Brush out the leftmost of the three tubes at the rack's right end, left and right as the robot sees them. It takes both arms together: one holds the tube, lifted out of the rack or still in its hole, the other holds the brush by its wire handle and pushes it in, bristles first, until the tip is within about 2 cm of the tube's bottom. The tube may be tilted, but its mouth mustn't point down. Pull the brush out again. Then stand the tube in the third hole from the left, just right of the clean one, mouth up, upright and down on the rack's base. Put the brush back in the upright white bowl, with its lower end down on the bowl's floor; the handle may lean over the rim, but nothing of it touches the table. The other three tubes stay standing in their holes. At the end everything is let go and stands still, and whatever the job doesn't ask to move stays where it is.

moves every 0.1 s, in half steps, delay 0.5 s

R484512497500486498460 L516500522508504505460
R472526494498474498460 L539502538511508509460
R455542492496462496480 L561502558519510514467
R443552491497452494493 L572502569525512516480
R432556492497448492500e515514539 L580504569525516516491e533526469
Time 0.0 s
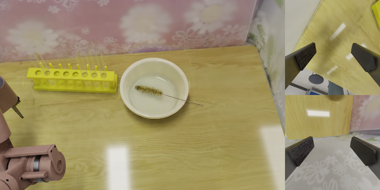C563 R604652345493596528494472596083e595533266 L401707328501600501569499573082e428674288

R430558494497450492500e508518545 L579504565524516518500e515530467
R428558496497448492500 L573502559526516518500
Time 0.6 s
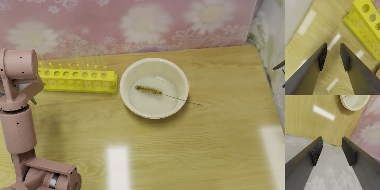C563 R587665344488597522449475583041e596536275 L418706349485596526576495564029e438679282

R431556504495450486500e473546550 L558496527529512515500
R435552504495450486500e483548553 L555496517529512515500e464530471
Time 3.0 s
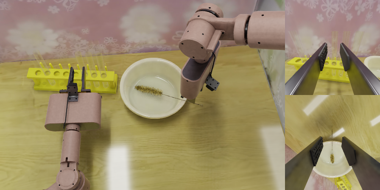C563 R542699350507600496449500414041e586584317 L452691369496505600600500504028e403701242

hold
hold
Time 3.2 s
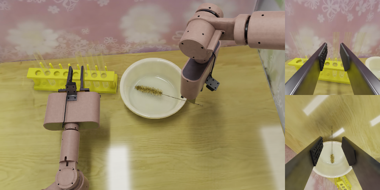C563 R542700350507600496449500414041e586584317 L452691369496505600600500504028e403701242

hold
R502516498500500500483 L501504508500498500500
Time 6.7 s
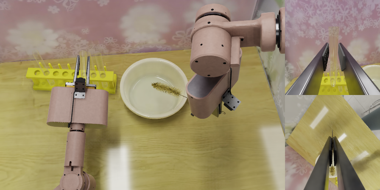C563 R550669320524597494435511425002e593564307 L466671359506483598597525498020e408703236

R513440439504504498498 L603504493518518528490e531502513
R513440439502504498498 L603504497516518527490
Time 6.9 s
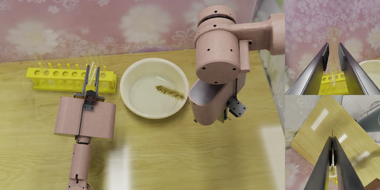C563 R551663313525597493433512427002e595559303 L474673354513478597593535496020e407703235

R513448445502504498498 L595506492516518527490
R510454453502504496498 L585506488518518528490
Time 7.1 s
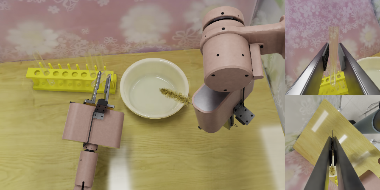C563 R552657306526596493432514428002e596554299 L484674352521474594588546493020e407703237

R502476478 L571510474518518528490e501496514
R492496501 L557512465518516526490e496500500
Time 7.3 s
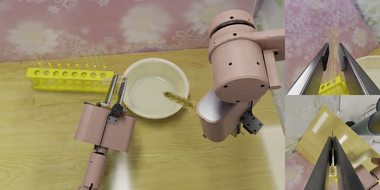C563 R554651300527596494430515430002e597549294 L495675351530471591583555490020e410703239

R489506509e492514517 L533514469514510519490
R491508509e494516520 L518508476509508513490
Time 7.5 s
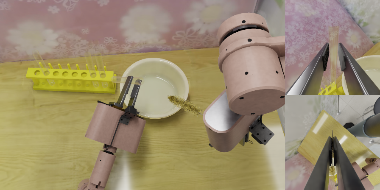C563 R555647295527596493429515431002e598547291 L501676351537470588578562489020e411702242

R495504506 L507504487503504506490e499502488
R498500504 L500502496e505504484
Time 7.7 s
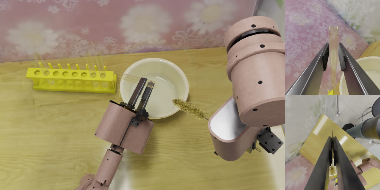C563 R555644292528596493429516432002e598545289 L511677347548468582568572488020e411702245

hold
hold
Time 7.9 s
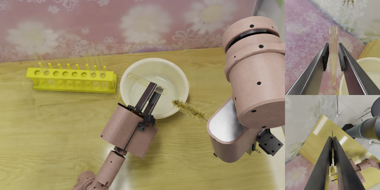C563 R555644292528596493429516432002e598546289 L514678344551468579565576489020e410702245

hold
hold
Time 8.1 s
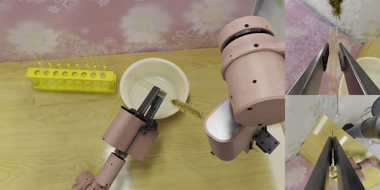C563 R554645293528596493429516432002e598547291 L515679343555469578561578489020e409702245

hold
hold
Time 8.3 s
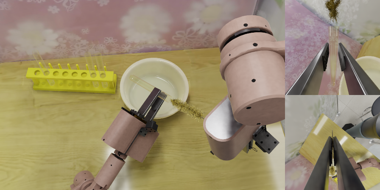C563 R554645293528596493429516432002e597547291 L515679343554468578561578489020e409702244

R498506504
R493512507
R491514511
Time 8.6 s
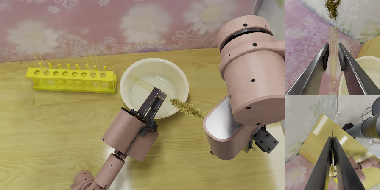C563 R554645293528596493429516432002e597547291 L515679343554468578561578489019e409702244

R491512513
R491510511
R493508507
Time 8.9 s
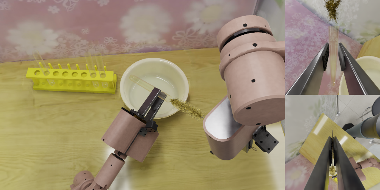C563 R554646294528596493429516432002e597547291 L515679343554468578561578489019e409702244

R495506506e498516520
R495504506e500518520
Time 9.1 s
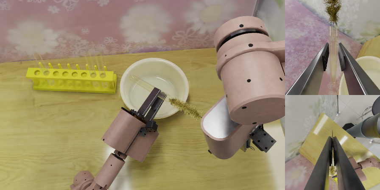C563 R553647294528596493429516432002e596548292 L515679343554468578561578489019e409702244

R496504502
hold
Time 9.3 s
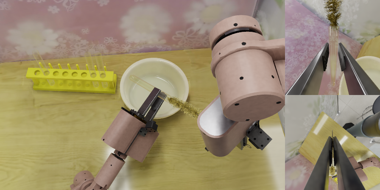C563 R552648296528596493429516432002e595549293 L515679343554468578561578489019e409702244

hold
hold
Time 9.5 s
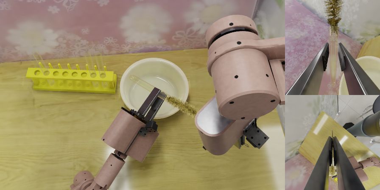C563 R551648297529596494429517432002e595550294 L515679343554468578561578489019e409702244

R493506509
R484514521
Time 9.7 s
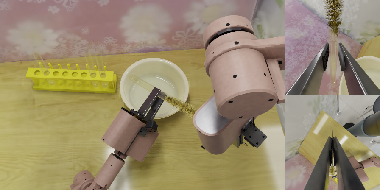C563 R551649297529596493429516432002e595551296 L515679343554468578561578489019e409702244

R469528535
R460540549
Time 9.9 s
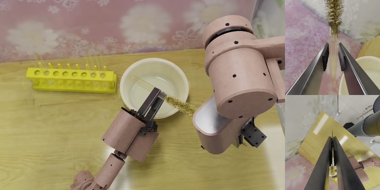C563 R551649297529596493429516432002e594551296 L515679343554468578561578489019e409702244

R455546552
R455546552e452566538
R455544552498502498498e451572536
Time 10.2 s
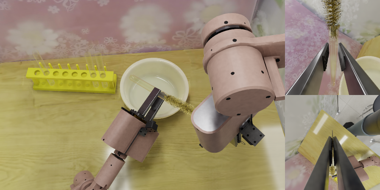C563 R549650299528596493429516432002e593553297 L515679343554468578561578489019e409702244

R455546552
R453546550
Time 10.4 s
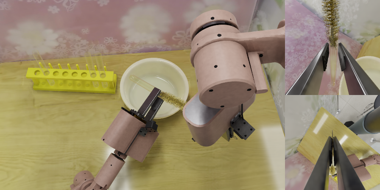C563 R545653304528596493429516432002e589557299 L515679343554468578561578489019e409702244

R455546550
R460540545e459594527
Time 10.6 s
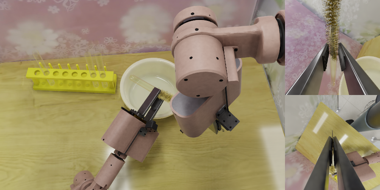C563 R541658310528596494429516431002e584563303 L515679343554468578562578489019e409702244

R467534537e468628539
R476526524
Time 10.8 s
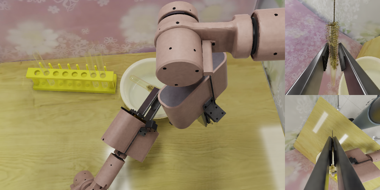C563 R534663317528596492429516432002e577571306 L515679343554468578562578488019e409702244

R485520513
R494510503
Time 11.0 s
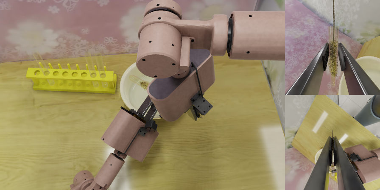C563 R531667321528596492429516431002e574577307 L514679343554468578562578489019e409702244

R498504500e496522504
hold
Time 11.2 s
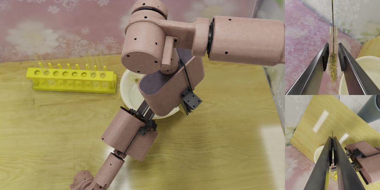C563 R528670325529595494430517431002e570587310 L514679343554468578562577489019e409702244

hold
hold
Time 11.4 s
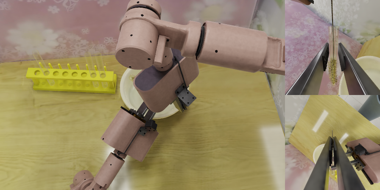C563 R526671327529595493429516431002e568595312 L514679343554468578562578489019e409702244

hold
R509492491
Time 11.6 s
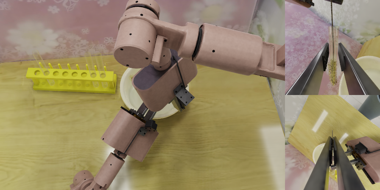C563 R526672327529595492429516432002e568598313 L514679343554469578562578488019e409702244

R516486481
R531470465
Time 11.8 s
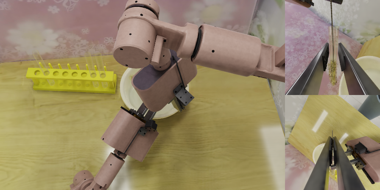C563 R526672327529595492428516432002e568599313 L514679343554469578562578489019e409702244

R542458452 Le514506479
R549454448 Le516506477
R549454448
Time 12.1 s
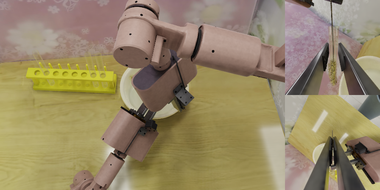C563 R526672327529595493428517432002e569599313 L515679343554469578562578488019e409702244

R549452448
R549452448
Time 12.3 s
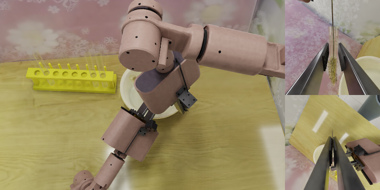C563 R530668321529595493428517433002e574597316 L515679343554468578562578489019e410702243

R549454446
R547454446e545442492
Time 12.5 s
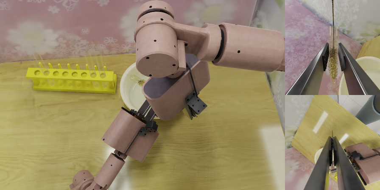C563 R534665317529595493428517433002e578595317 L515679343554468578562578489019e410702242

R547452446e545436486
R549452448
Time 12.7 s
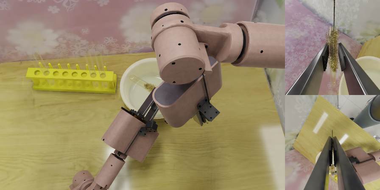C563 R539660311529595492428516432002e583591318 L515679343554468578562578489019e411702241

R538462459
R527472470 Le507502493
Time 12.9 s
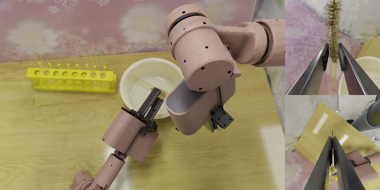C563 R545654304529595492428516432002e589586318 L515679343554469578561578489019e411703241

R511494493502496502498 L482494504497496494490e508504479
R501512512504494504498e516488497 L461490509493490489490
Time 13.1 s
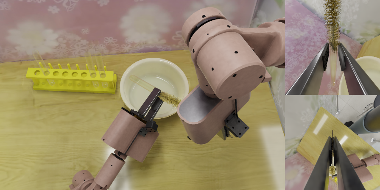C563 R549650299529595492428517432002e592582317 L515679343554468578561578489019e411703241

R495536532507490511498e526500504 L432486514489484483490
R494552546511486515498 L412484520486480477490
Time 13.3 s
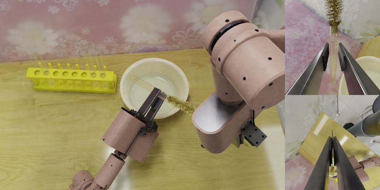C563 R553646295529595492428517432002e596577316 L515679343554468578561578489019e411703240

R489560553509484515498 L405486526484478474490
R487562557507484513498 L405486528484480474490
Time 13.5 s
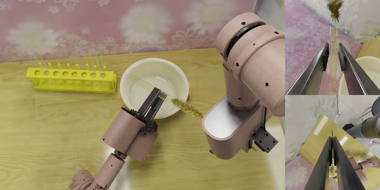C563 R554645293529595493429516432002e597575316 L514679343553468578562577489019e412703239

R485560559505484510498e521528514 L407490532484480474490e517502467
R485558559501486508498e517522510 L408494536484478474490
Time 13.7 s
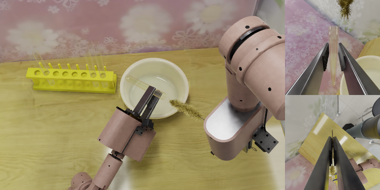C563 R554648296526597496431516429002e600576316 L508677344547468582568573490019e412704234

R482554563498490504498 L412494538486478473490
R482552565494492501498 L412494540486478473490
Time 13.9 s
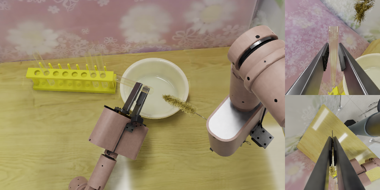C563 R553654301520598501435515426002e603579318 L498675347537469587575566491019e414704229

R484552563492494501498 L412496542486480473490e530498503
R484554563492496501498e491536509 L414494545487480471490e525498514
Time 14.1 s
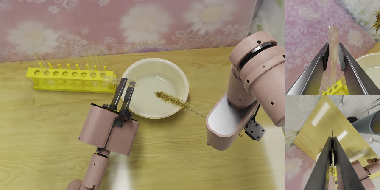C563 R551661307516599504439513422002e605582320 L488674350528471591581559494019e416705225

R487556561492498501498e489532507 L416494545488480473490
R491556561494498501498 L416492545488478473490
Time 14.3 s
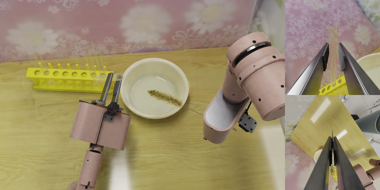C563 R549666314514599504442512419002e606586321 L479673354518473595587550497019e420705223

R493558562494498503498 L416492543488478473490
R493560560496498504498 L418490543489478471490e518496548
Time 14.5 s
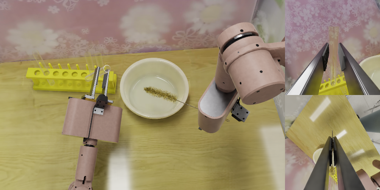C563 R548671321514599502445510417002e606590323 L470673359508478597591541502019e423704223

R495562558495498506498 L416490541489478471490e498496564
R497562558497498506498 L422486541490480473490
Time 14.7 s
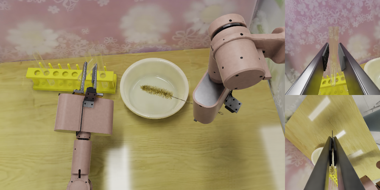C563 R546678329513599499446506416002e604595324 L459673365497483598595531509019e429704224

R498564548498500504498e494530503 L422484537490480473490
R498564540498500504498e492528501 L423486535490480473490e500486570
